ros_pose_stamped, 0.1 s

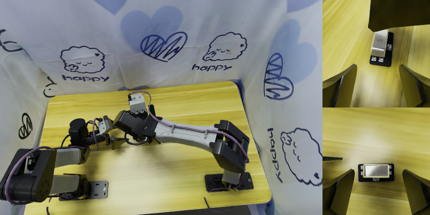R 260 59 117, 75 13 -64, 18 -98 1, 82. L 233 141 62, 34 -92 -20, -94 -35 1, 72. Camera -82 -22 870, 47 -2 -88, -5 -100 -1
right_pose: {position: {x: 0.2604, y: 0.0586, z: 0.1171}, orientation: {x: -0.903, y: -0.085, z: -0.420, w: 0.034}}
right_gripper: {position: 0.0821}
left_pose: {position: {x: 0.2333, y: 0.1407, z: 0.0617}, orientation: {x: 0.636, y: -0.440, z: 0.519, w: 0.365}}
left_gripper: {position: 0.0715}

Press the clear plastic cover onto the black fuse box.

right_pose: {position: {x: 0.2604, y: 0.0606, z: 0.1136}, orientation: {x: -0.904, y: -0.086, z: -0.418, w: 0.034}}
right_gripper: {position: 0.0830}
left_pose: {position: {x: 0.2315, y: 0.1378, z: 0.0716}, orientation: {x: 0.616, y: -0.449, z: 0.527, w: 0.376}}
left_gripper: {position: 0.0721}
